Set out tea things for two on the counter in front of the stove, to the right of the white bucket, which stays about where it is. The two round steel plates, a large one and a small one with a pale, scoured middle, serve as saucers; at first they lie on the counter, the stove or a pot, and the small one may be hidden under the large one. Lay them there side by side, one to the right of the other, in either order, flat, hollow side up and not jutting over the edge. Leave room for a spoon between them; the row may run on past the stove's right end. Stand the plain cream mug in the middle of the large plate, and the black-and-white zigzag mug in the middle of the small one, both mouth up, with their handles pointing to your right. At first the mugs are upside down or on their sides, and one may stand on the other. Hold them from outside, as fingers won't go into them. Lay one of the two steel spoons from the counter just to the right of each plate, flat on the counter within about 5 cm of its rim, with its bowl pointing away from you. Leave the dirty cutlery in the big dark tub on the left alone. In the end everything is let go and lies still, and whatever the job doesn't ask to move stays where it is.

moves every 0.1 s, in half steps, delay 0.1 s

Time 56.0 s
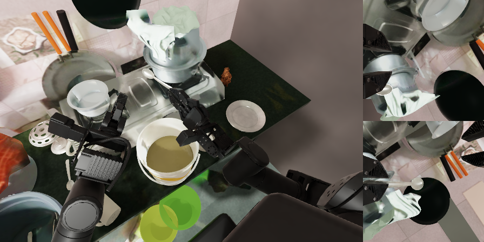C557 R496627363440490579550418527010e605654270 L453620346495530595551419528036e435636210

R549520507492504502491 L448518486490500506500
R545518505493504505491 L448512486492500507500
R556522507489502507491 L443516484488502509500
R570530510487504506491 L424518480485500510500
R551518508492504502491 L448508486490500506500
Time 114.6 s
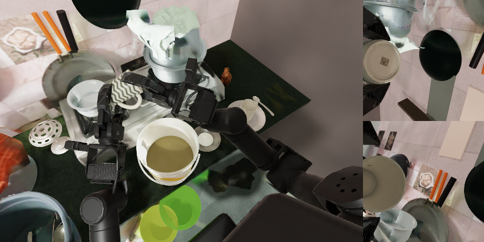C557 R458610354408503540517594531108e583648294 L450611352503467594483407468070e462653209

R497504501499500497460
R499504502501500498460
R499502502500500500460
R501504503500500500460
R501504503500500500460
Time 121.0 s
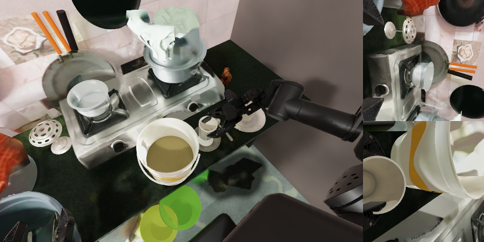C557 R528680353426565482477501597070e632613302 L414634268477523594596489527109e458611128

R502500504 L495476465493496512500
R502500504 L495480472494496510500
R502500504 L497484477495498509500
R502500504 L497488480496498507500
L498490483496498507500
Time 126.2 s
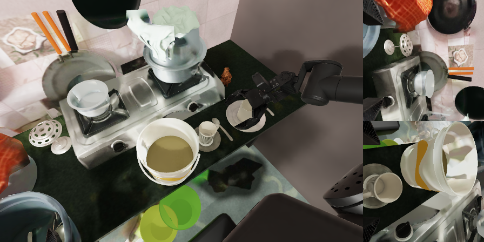C557 R548661354427566484479500598108e640578302 L413627258470526592595503530109e469606122

R493474492e535682426
R489480491e527676437
R485486494e520666445
R483488493e513656452
R482490495e509644459
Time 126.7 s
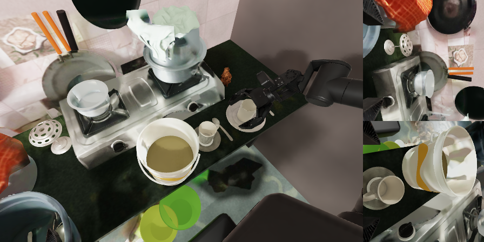C557 R550659353427566485480500598108e644584296 L413627258470526592595503530109e469606122

R482492495e506632465
R480494495e501620470
R475494495e496604479
R465492494500496504500e492582491
R463492493500494504500e488556500
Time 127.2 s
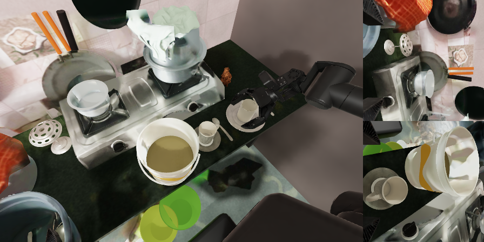C557 R551659353427567485480500598108e646595292 L413627258470526592595503530109e469606122

R474490497502496505500
R493498501
R502506497
R502506497
R502506497
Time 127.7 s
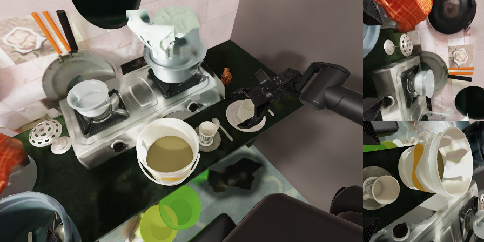C557 R547657353426565484479499598108e644601292 L413627258470526592595503530109e469606122

R502504497
R502504497
R502506497
R502506497
R502506497
R502506497
R502506497
R502504497
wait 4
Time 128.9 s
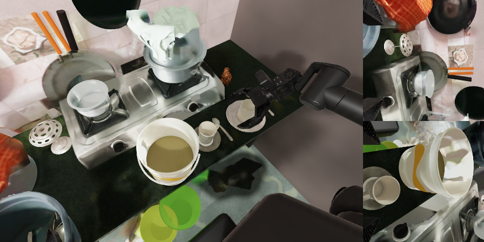C557 R548658353426565484478499598108e644601292 L413627258470526592595503530109e469606122

hold
hold
hold
hold
hold
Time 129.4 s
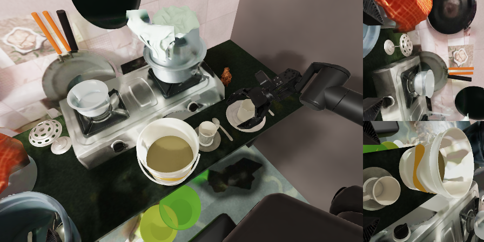C557 R548658353426565484478499598108e644601292 L413627258470526592595503530109e469606122

done
